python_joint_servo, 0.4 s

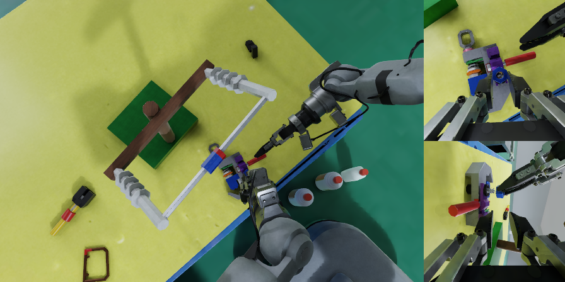R joints -161 -50 67 64 -42 32 62, 475 -93 80, 8 96 -26, 2 26 97, 25. L joints -7 -60 70 -111 -113 18 -60, 451 -34 72, 45 -23 -86, -45 -90 1, 21. Camera 463 91 957, 14 -13 -98, -67 -74 0
right.servo_j([-2.815, -0.872, 1.166, 1.125, -0.733, 0.562, 1.078])
right.gripper.move(0.025)
left.servo_j([-0.122, -1.046, 1.225, -1.935, -1.970, 0.322, -1.051])
left.gripper.move(0.021)

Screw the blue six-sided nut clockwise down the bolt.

right.gripper.move(0.026)
left.servo_j([-0.096, -1.073, 1.213, -1.926, -1.995, 0.255, -1.117])
left.gripper.move(0.000)
